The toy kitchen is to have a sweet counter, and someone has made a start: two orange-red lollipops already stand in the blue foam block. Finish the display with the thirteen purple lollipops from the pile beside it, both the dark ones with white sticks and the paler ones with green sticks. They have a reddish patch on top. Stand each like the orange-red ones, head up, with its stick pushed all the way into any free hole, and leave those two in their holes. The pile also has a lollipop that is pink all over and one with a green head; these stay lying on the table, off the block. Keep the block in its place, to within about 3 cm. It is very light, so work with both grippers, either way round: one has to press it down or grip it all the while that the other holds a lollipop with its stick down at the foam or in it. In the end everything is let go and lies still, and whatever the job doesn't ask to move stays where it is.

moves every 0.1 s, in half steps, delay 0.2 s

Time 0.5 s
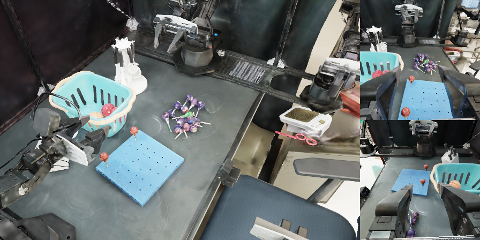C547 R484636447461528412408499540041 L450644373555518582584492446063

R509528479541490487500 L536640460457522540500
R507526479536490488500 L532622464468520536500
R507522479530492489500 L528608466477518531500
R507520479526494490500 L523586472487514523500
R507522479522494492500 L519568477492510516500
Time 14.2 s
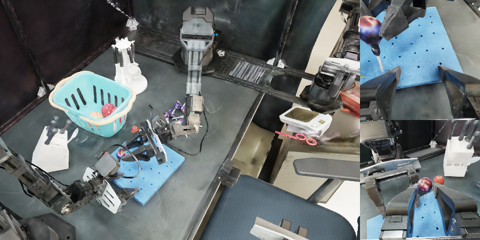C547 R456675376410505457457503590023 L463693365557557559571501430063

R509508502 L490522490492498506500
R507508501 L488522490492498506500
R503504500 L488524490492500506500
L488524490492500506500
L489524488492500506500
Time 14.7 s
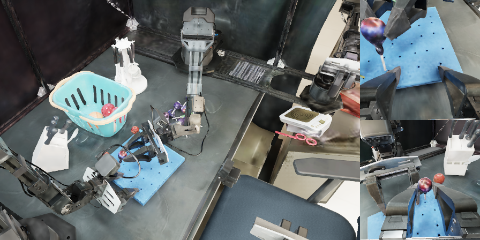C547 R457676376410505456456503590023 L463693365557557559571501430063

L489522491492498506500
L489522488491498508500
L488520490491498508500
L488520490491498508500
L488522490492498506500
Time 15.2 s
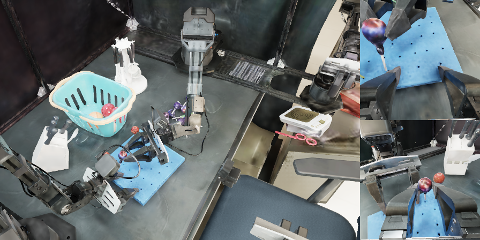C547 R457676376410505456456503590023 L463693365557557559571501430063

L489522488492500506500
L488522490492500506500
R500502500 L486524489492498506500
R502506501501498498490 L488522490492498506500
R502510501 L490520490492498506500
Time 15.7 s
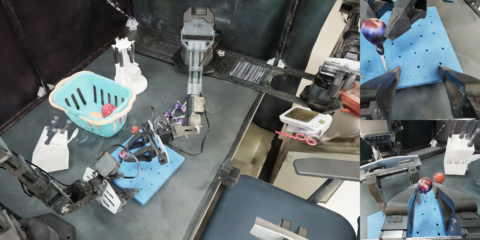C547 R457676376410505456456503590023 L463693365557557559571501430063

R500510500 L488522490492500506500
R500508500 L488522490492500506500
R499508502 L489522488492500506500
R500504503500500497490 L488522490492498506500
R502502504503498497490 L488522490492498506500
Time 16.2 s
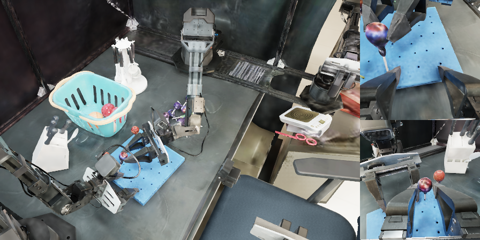C547 R457678376411506456456503590023 L463693365557557559571501430063

R500504503504500493490 L489520491492498506500
R496502502505500491490 L488520490492498506500
R490502497508500481490 L489522488492500506500
R482502493513500472490 L489522488492500506500
R476502491515502463490 L488522490491498508500
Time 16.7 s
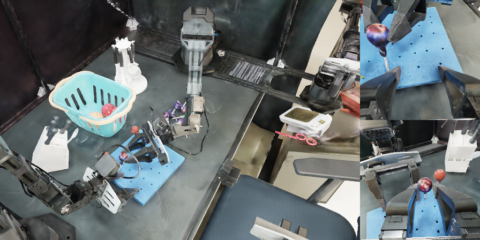C547 R457679376412512454454501589023 L463693365557557559571501430063

R473500488515504460490 L488522490492498506500
R474506491513506462490 L488522490492498506500
R475508492510504466490 L489522488492500506500
R483506496502504478490 L488520490492500506500
R487502500497504487490 L488522490491498508500
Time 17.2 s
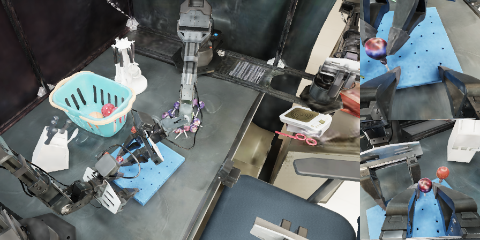C547 R454680374417538459455500589023 L463693365557557559571501430063

R492504501498502493490 L488520490492498506500
R493500499 L486522489491498508500
R493502499 L488520490492500506500
R492502501 L488522490492500506500
R492502501 L488522490492498506500
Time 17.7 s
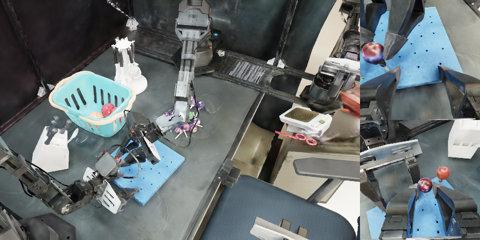C547 R453681374418541460456502590023 L463693365557557559571501430063

R493504502 L488522490492498506500
R493502499 L489522488492498506500
R493496499500502497514 L490522490492500506500
R493490502500502497509 L489522488492500506500
R500462503498500496506 L488524490492500506500
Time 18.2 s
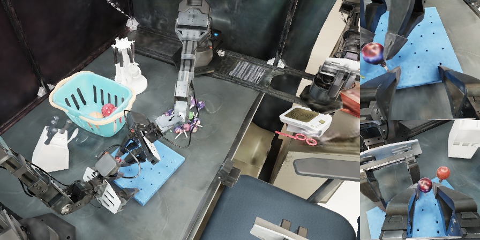C547 R453681374419542460456502590024 L463693365557557559571501430063

R505432504497498497500 L488522490492500506500
R516400503469490487500 L488522490492498506500
R525386505442484476500 L489520491492498506500
R537386502428476459500 L488520490491498508500
R543398504428472449500 L489522491492500506500
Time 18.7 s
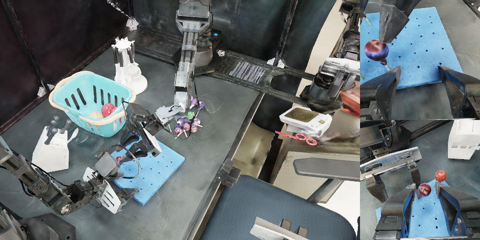C547 R457670375424542450454519587031 L463693365557556559571501430063

R557424503440472435500 L489522488492500506500
R567448501450470428500 L488522490492498506500
R572472500466474418500 L488522490492498506500
R571492502480476414500 L486524489491498508500
R558492501487484422500 L489522488492500506500
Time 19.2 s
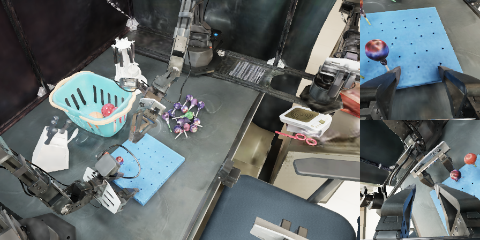C547 R470657375460544420469576557031 L463693365557557559571501430063

R539492506497494441500 L486524489491498508500
R538498513508494440500 L488522490492498506500
R544504526523496431500 L489524488491500508500
R536504535534500427500 L489522488492500506500
R521498543545510433500 L488522490492498506500
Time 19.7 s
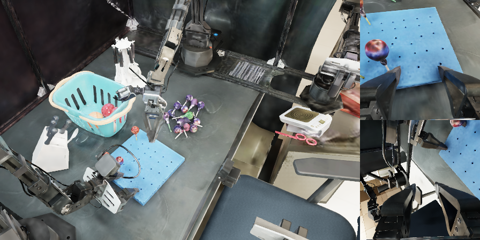C547 R483661377495558419517581557031 L463693365557557559571501430063

R515498548554516438500 L486524489491498508500
R510506554567526447500 L488522490492498506500
R506514559578532453500 L487524487491500508500
R506516562585542469500 L489524488491500508500
R506516565589548483500 L488524490492498506500
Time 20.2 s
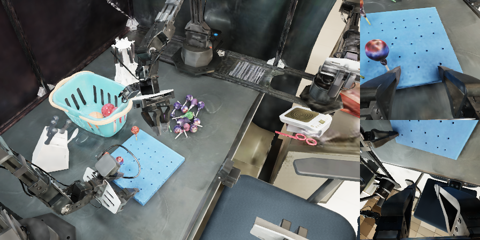C547 R488663389519585451561529574031 L463693365557557559571501430063

R518516566588552500500 L486524489491500508500
R532518568586554511500 L489524488491500508500
R543518564575552525500 L487522487491500508500
R545518565567548535500 L488520490492498506500
R547516557552538538500 L488520490492498506500
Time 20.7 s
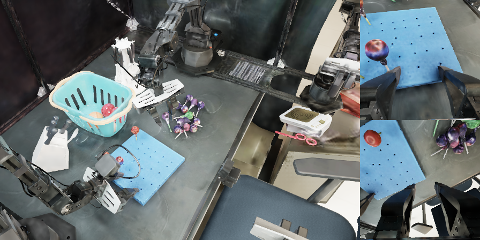C547 R491669404511599507590487541031 L463693365557557559571501430063

R545516550542530537500 L488520490492498506500
R527508530525516523500 L487522487491498508500
R513506516512506510500 L489522488491500508500
R501502508506502502500 L488522490492500506500
R498502506 L488524490492500506500
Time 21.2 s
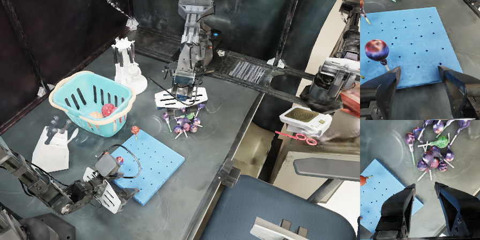C547 R499671412493594532598501520031 L463693365557557559571501430063

R501504506 L488522490492498506500
R502500504 L488522490492498506500
R500500503 L489520491492498506500
L489522488492500506500
L489522488492500506500
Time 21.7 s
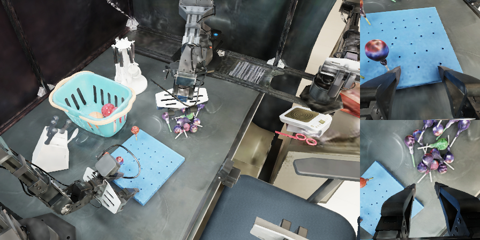C547 R499672413492594534598501519031 L463693365557557559571501430063

L488524490492498506500
L488522490492498506500
L488522490491498508500
L489522491492498506500
L488522490492500506500
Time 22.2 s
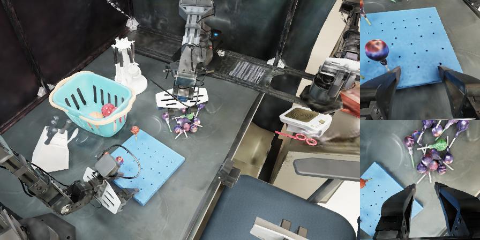C547 R499672413493594534598501519031 L463693365557556559571501430063

L486522489491500508500
L486522489491498508500
L488520490492498506500
L489520491492498506500
L489522488492500506500
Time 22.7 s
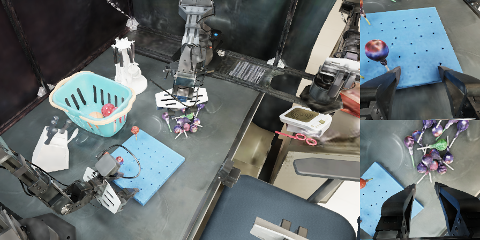C547 R499672413493594534598501519031 L463693365557557559571501430063

L489522488492500506500
L488524490492498506500
R498508522487498487513 L486524489491498508500
R496518543475496474513 L486522489491498508500
R491518558451500462507 L489522488491500508500
R492522560435506457500 L489522488492500506500
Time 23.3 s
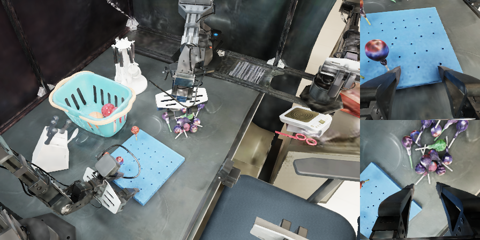C547 R499674416499596529598494521043 L463693365557557559571501430063

R498534547434512469500 L488522490492498506500
R502548538444518483500 L488522490492498506500
R516562518464512494500 L488524490492498506500
R519570502478506498500 L489522488492500506500
R518566497491500498500 L486524489491500508500
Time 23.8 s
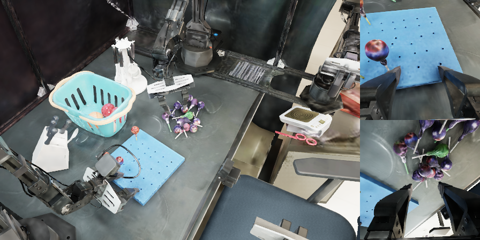C547 R498682425519597486597484520043 L463693365557557559571501430063

R518562497 L486522489491500508500
R516542503 L486522489491498508500
R513524506 L488520490492498506500
R509516508 L489520488492500506500
R511514509 L488520490492500506500
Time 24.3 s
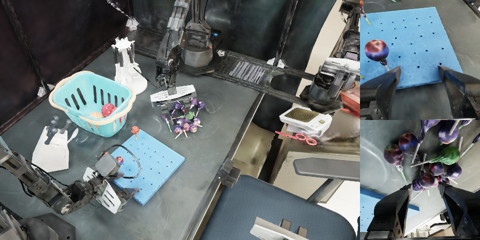C547 R499691423519596481597484520043 L463693365557557559571501430063

R511514509 L488522490492498506500
R509512508 L488520490492498506500
R508508506 L488520490492498506500
R505506504 L488522490492498506500
R503504503 L488524490492498506500
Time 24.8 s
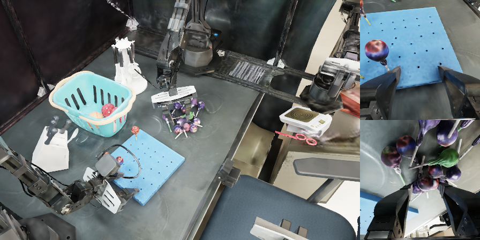C547 R500692424520596482597484520043 L463693365557557559571501430063

L486526489491498508500
L488524490492500506500
L489524488491500508500
R500500500500498500460 L486522489491498508500
R499500502502498501460 L488520490492498506500
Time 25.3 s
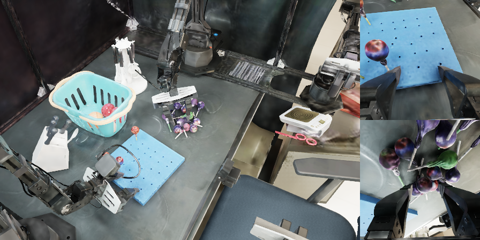C547 R501693424520596483596484521043 L463693365558556559571501430063

R500500500500500500471 L489520488491500508500
R501498498500500500476 L488520490492500506500
R498498499499500502476 L486522489492498506500
R498498499500500500476 L488522490492498506500
R496464505496498502490 L488522490492498506500
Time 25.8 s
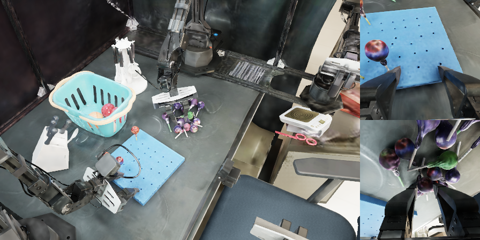C547 R501693424520596483596484521025 L463693365557557559571501430063

R494428508493498502490 L489524488492500506500
R480396499463482516490 L489524488492500506500
R469380487436468530490 L486524489492498506500
R453396475423464546490 L486522489491498508500
R448420465426466553490 L488520490491498508500
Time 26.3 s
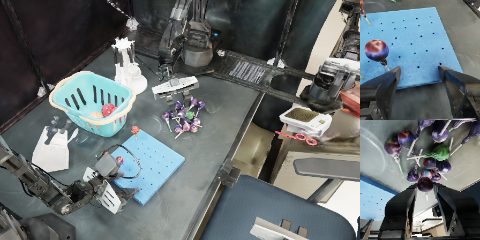C547 R500678424515593468593497536025 L463693365558556559571501430063

R447444457435470563490 L488520490492498506500
R446460456443474570490 L487524487492500506500
R446474453458478582490 L486524489492498506500
R447482454468482590490 L488524490492498506500
R464486455481482583490 L488524490491498508500
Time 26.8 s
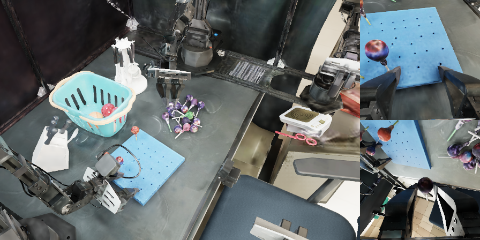C547 R489666416488569429566559546025 L463693365557557559571501430063

R473494467495488566490 L488524490491498508500
R466502472501498571490 L487522487491500508500
R457506467510502583490 L489520488492500506500
R456506462518502595490 L486522489491500508500
R452500455527506597490 L486522489491498508500
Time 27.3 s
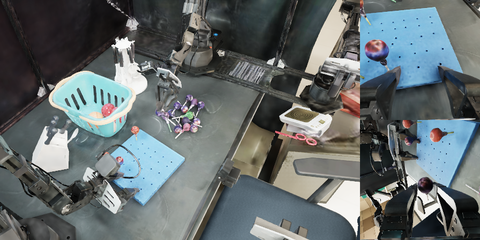C547 R482666408460550423513586549025 L463693365557557559571501430063

R450494454531510595490 L488522490492498506500
R448498450536518592490 L486524489492498506500
R444498446537526590490 L486524489492500506500
R438504444542536581490 L488524490492500506500
R433508443544544572490 L486522489491498508500
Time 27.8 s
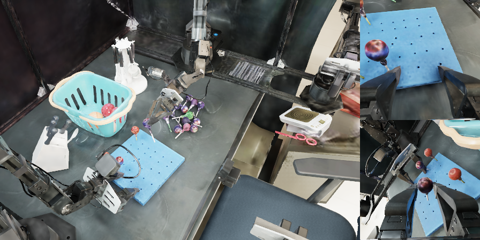C547 R471668397426527438461557572025 L463693365557556559571501430063

R433510450542548556490 L488522490491498508500
R435514459538548542490 L488522490491500508500
R442514470524536525490 L489522488492500506500
R444514480510526513490 L488522490492498506500
R458502491501516506490 L486522489491498508500
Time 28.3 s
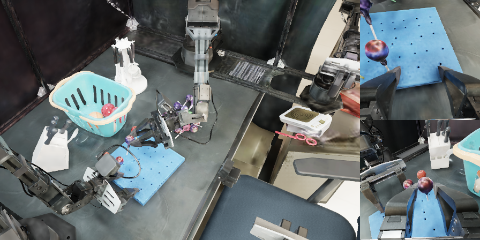C547 R460674387405508470471512595025 L463693365557557559571501430063

R475490495497508503490 L488520490492498506500
R487480497495504503490 L489522488492500506500
R491478498495502503490 L488522490492498506500
R494482498 L488524490492498506500
R493486499 L488524490492498506500
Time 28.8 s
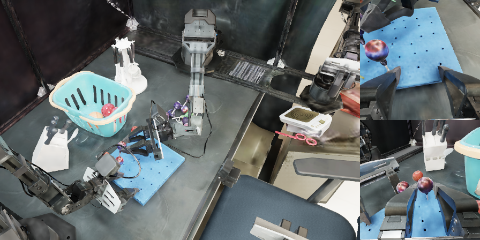C547 R455677386403507476477509597025 L463693365557557559571501430063

R494486498 L486522489491498508500
R494486498 L486522489491498508500
R494488498 L487522487491500508500
R495486496 L486524489491500508500
R494486498 L488524490492500506500
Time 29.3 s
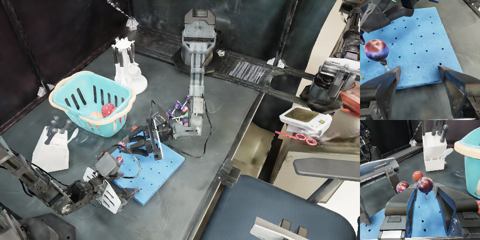C547 R455677386403507476477510597025 L463693365557557559571501430063

R494484498 L486522489492498506500
R494486501 L488520490492498506500
R496490499 L486520489491498508500
R496492499 L487522487491500508500
R498492499 L489522488492500506500
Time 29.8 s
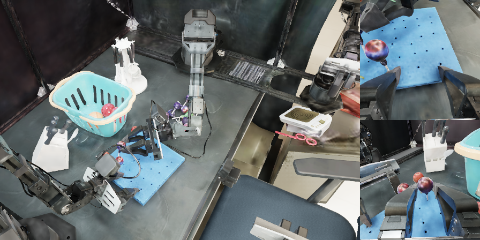C547 R454677386403506476477510597025 L463693365557557559571501430063

R499496502 L488524490492498506500
R501496498 L486526489492498506500
L488524490492498506500
L487524487491500508500
L487522487491500508500
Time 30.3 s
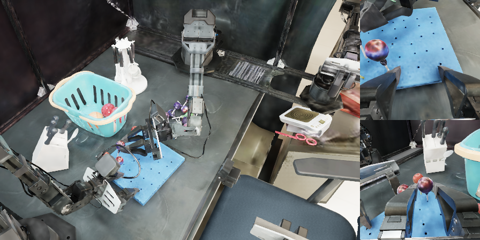C547 R454676386403506476477511597025 L463693365558556559571501430063

R501496498 L488520490491498508500
L486522489491498508500
R501496498 L486522489491500508500
R501496498 L489524488492500506500
L488524490492498506500
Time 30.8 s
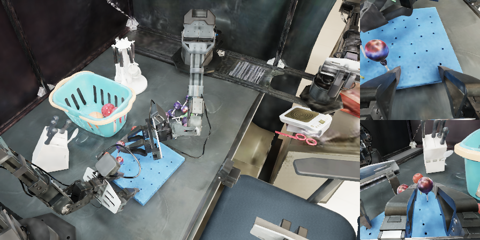C547 R454676386403506476477511597025 L463693365557557559571501430063

L486524489492498506500
L488522490492498506500
L488520490492498506500
L486520489491498508500
R499508502500502503490 L486522489491498508500
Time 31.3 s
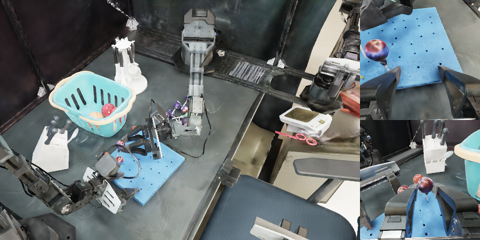C547 R454676386403506476477511597025 L463693365557556559571501430063

R499516502500504503490 L489522488492500506500
R497522500 L488524490492500506500
R497530500502504501490 L486526489492498506500
R502530501 L488524490492498506500
R500530503 L488522490491498508500
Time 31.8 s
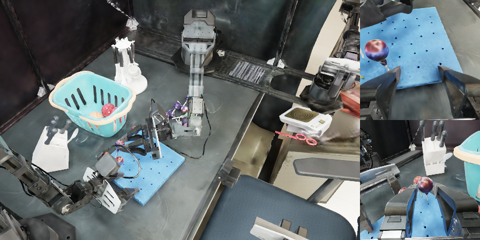C547 R454675385402504478479512597025 L463693365557556559571501430063

R502524504505498497490 L488522490491500508500
R501522508507496495490 L488520490491500508500
R499522507505496494490 L488520490492498506500
R499514504504498495490 L486522489491498508500
R494510501505500488490 L488520490492498506500
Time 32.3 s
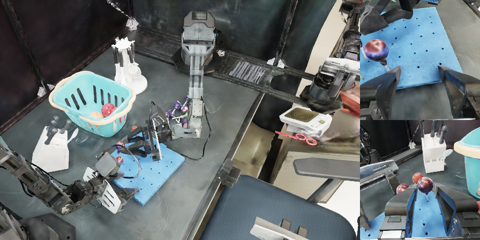C547 R454678386403506477478511597025 L463693365557557559571501430063

R487512500505500481490 L486524489492500506500
R480514499507500469490 L486524489492498506500
R473518498509502461490 L486524489492498506500
R473524498509502461490 L486524489491498508500
R476532498509504464490 L486524489491498508500
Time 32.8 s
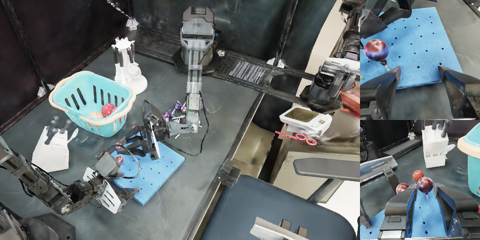C547 R452678385405521477479510597025 L463693365557556559571501430063

R483528502506504477490 L488522490492498506500
R488528505503502487490 L488522490492500506500
R493526505502502494490 L489524488491500508500
R495528506504502495490 L488524490491498508500
R495528506504502495490 L488522490492498506500
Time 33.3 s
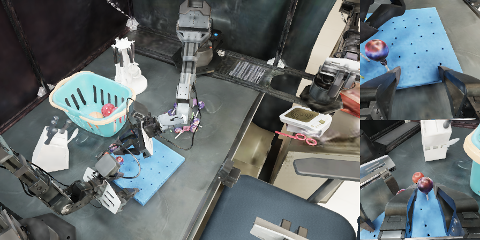C547 R449678384409535479481511598025 L463693365558556559571501430063

R498528506 L488520490492498506500
R496528505 L488522490491498508500
R495526506 L487522487491500508500
R498526506 L489522488491500508500
R496526505 L486524489492498506500
R496526505 L486524489492500506500
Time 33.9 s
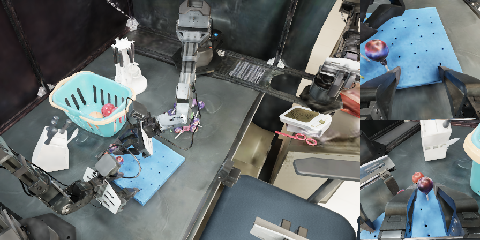C547 R449678384409535479482512598025 L463693365557557559571501430063

R496504505504498498490 L486524489492500506500
R495484506504494498490 L486522489491498508500
R501490511499498514490 L486522489491498508500
R510492513492504532490 L488520490491498508500
R522498511488504547490 L487522487491500508500
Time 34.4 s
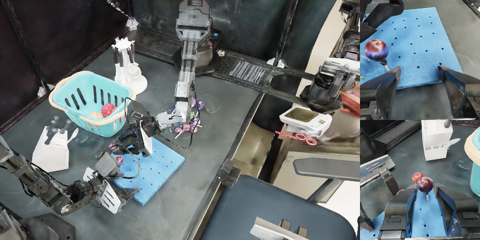C547 R448677385409534478480511597025 L463693365557557559571501430063

R544508500487498551490 L489524488492500506500
R537510496493494533490 L488524490492498506500
R523512498500496516490 L488524490492498506500
R507514501503498505490 L486524489491498508500
R503516503 L488522490492500506500
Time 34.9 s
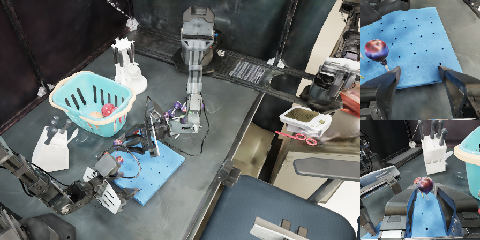C547 R453674385403507477478517596025 L463693365557557559571501430063

R503518503 L488520490492498506500
R500518503 L486520489491498508500
R502512501 L486520489491498508500
R503512503 L489522488492500506500
R502504501 L489524488492500506500
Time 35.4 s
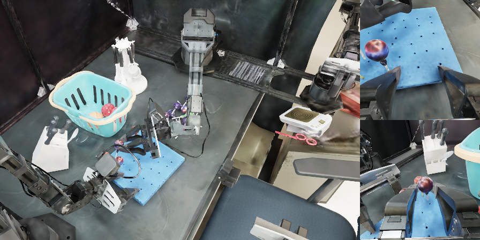C547 R453675385403506477478515596025 L463693365557557559571501430063

L488526490492498506500
L488524490492498506500
L488522490492498506500
L488522490491500508500
L488520490491500508500
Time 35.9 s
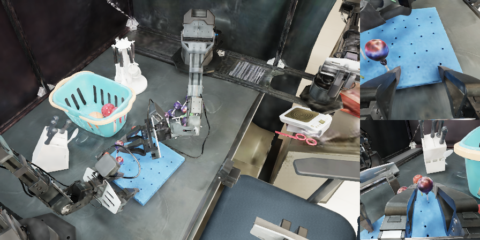C547 R453676386403506477478515596025 L463693365557556559571501430063

R499506502 L486520489491500508500
R499510502 L488520490492498506500
R499512502499502502490 L486522491492498506500
R500512500 L488524490492498506500
R498506499 L488524490492498506500
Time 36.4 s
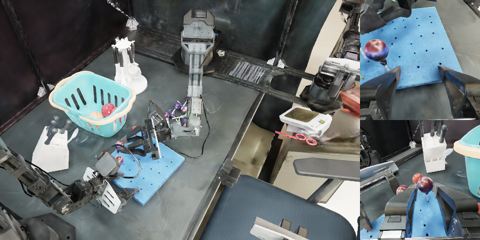C547 R453678386403506477478514597025 L463693365557557559571501430063

R500504497 L488522490492498506500
R500502500500498497490 L488522490492498506500
R502500501501496496490 L488520490492498506500
R500502500501498493490 L488522490492498506500
R500502500499500492490 L488522490492500506500
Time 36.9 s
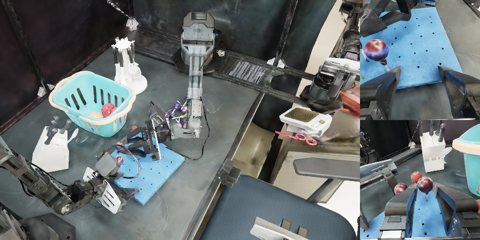C547 R453678386403505477477513596025 L463693365557557559571501430063

R494504498501500486490 L488522490492500506500
R488506495505500478490 L488522490492498506500
R484512492508500468490 L486522489491498508500
R479514491510500459490 L488522490492498506500
R481520492510502459490 L489524488492498506500
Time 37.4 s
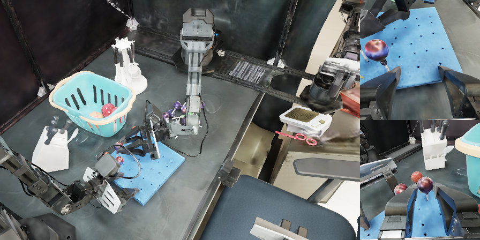C547 R452678386404515476478512597025 L463693365558557559571501430063

R479526493506504461490 L488522490492498506500
R488526495502504473490 L488522490492500506500
R493526499501502483490 L488522490491500508500
R498526499500500490490 L488522490491500508500
R500524500499500492490 L488520490492498506500
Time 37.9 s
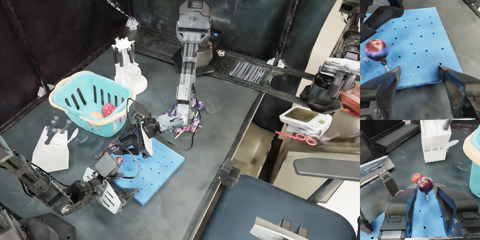C547 R448678384408534479481510598025 L463693365558556559571501430063

R500524500499500492490 L488522490492498506500
R500524500499500492490 L486522489491498508500
R502524501499502492490 L488522490492498506500
R502524501501502493490 L488522490492498506500
R502524501501500493490 L488524490492500506500
